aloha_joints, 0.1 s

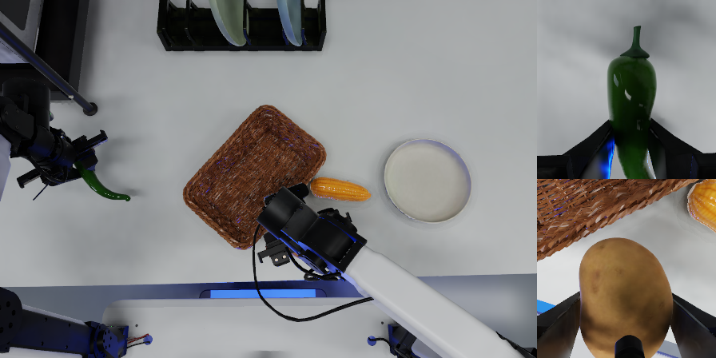R joints 50 90 72 -64 5 28, 204 -80 111, 12 4 -99, 36 -93 0, 61. L joints 8 105 87 -71 0 -23, 338 346 97, -2 0 -100, 52 -85 -1, 25. Camera 154 -20 767, 24 0 -97, -1 -100 0
[0.141, 1.838, 1.517, -1.245, 0.007, -0.403, 0.28, 0.880, 1.563, 1.251, -1.126, 0.085, 0.491, 0.68]

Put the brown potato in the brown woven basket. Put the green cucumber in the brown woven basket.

[0.141, 1.838, 1.517, -1.245, 0.007, -0.403, 0.11, 0.867, 1.576, 1.268, -1.122, 0.085, 0.461, 0.51]
